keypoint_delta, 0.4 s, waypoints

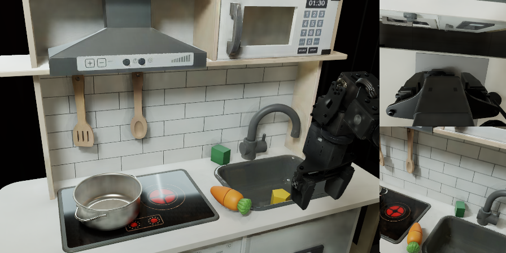R 187 272 419, -5 99 12, 89 -1 45, 50. Camera 418, 1 39 92, 100 -4 0

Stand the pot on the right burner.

R486504508515498513481499493
